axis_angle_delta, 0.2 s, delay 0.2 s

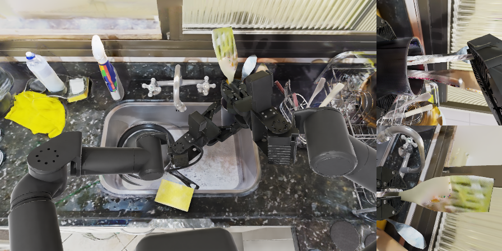R 517 -134 466, 87 27 -41, 34 -93 10, 13. L 515 -178 337, 64 -76 -2, -76 -64 11, 73. Camera 124 -2 1015, 44 -2 -90, -2 -100 1

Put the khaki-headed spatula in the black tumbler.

right position: -0.5 -0.4 -2.3; rotation: -0.24 0.97 0.00 0.3; gripper: 0.0
left position: 0.0 0.0 0.0; rotation: -0.18 -0.98 -0.11 0.1; gripper: 5.0
